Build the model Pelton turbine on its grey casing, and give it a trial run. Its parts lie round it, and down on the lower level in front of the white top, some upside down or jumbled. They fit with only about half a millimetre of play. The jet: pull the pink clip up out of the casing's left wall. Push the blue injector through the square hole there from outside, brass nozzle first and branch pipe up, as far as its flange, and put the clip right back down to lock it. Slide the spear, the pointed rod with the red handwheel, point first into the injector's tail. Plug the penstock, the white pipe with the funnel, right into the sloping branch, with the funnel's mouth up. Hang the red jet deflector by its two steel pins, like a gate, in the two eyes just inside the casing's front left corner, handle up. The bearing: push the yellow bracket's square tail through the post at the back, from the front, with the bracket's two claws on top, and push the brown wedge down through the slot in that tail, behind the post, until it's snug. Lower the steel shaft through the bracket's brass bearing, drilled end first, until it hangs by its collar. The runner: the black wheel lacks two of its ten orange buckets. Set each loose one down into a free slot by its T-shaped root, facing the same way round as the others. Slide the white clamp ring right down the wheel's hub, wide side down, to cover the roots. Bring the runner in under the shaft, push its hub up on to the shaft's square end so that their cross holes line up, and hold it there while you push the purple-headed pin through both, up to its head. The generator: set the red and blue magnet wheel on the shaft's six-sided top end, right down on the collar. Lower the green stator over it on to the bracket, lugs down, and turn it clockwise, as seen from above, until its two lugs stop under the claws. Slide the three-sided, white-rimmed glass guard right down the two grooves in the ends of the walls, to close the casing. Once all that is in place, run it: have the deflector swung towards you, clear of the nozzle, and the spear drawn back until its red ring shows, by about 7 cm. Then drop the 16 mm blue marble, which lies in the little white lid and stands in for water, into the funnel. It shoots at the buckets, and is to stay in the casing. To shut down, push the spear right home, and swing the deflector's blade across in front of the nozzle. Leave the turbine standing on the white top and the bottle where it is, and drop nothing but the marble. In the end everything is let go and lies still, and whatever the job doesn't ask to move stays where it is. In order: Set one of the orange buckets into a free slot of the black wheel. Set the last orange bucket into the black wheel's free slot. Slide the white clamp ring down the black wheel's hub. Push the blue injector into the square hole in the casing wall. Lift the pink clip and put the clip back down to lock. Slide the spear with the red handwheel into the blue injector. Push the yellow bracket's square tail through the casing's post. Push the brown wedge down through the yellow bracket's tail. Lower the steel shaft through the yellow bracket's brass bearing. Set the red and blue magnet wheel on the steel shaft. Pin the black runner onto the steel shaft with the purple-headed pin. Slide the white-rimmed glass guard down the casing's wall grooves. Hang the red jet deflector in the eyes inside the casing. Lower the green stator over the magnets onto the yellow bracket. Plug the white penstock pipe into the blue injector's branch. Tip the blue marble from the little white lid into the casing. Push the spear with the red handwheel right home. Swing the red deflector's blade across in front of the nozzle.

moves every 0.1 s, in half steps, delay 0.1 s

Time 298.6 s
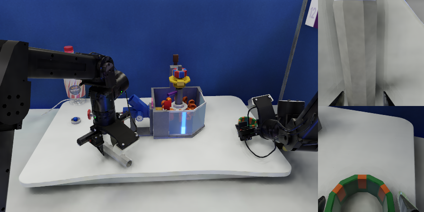C528 R573613424470538588595502531075 L465614392497600506433503426041

R502500500500500502460 L500500500500500500460
R500500500500500500460 L500500500500500500474
R500500500498498500460 L500500500500500500477
R500500500500498500460 L500500500500500500477
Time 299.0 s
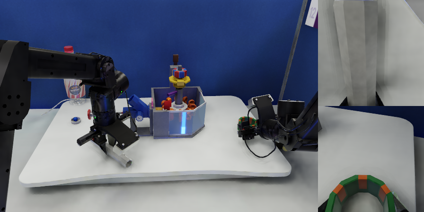C528 R573613424470538588595502531058 L465614392497600506433503426024

R500500500500500500460 L500500500500500500477
hold
hold
R500472500 L493476490
R500442498 L487450477
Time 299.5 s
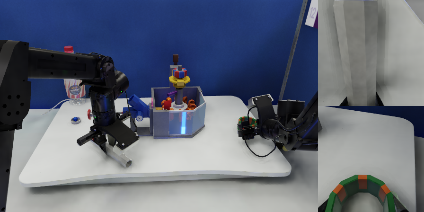C528 R572612424470538587595503532058 L465614392497600506433503426024

R480414503500490498490 L485418479506500500490
R460408504496482498490 L489400487512502499490
R444428501494474498490 L492422498520502501490
R440444498494474498490 L494448504524504501490
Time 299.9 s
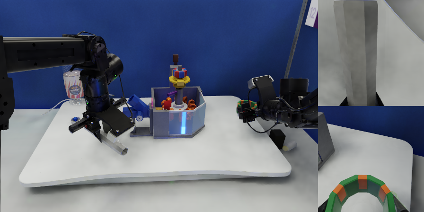C528 R567594426463537585592501540058 L463598389499599513433509426024

R442454499494474496490 L495462510526504502490
R462468498496482496490 L497474512520502501490
R462464498498482498490 L499474514522500501490
R454456499496480498490 L497472514524500499490
